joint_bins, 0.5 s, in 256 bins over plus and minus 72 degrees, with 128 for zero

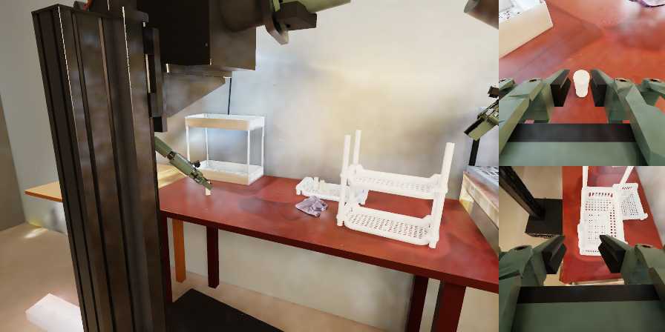R joints 101 -38 -52 -73 88 129 -90, 342 -587 335, -5 60 -80, 100 7 -1, 46. L joints 87 51 -23 -101 39 27 -82, 348 286 43, 54 -50 -68, -68 -73 0, 27. Camera -568 -495 429, 82 51 -24, 53 -85 1

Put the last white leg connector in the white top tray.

128 128 128 128 128 128 128 156 127 124 129 121 124 132 130 0
